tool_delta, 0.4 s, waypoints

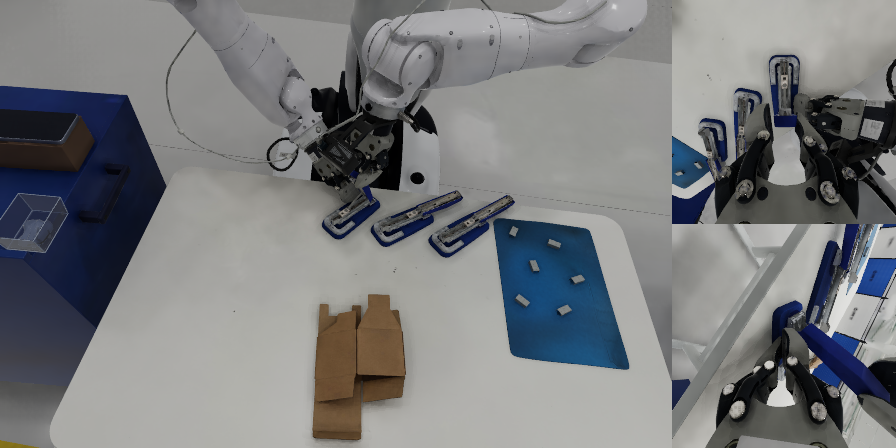R 56 712 593, 59 61 -53, 45 -79 -41, 0. L 58 615 560, -22 95 -20, -68 0 74, 26. Camera 729, 2 81 59, 100 -3 0

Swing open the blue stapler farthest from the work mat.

R500490500503500499500 L465500483500501500493
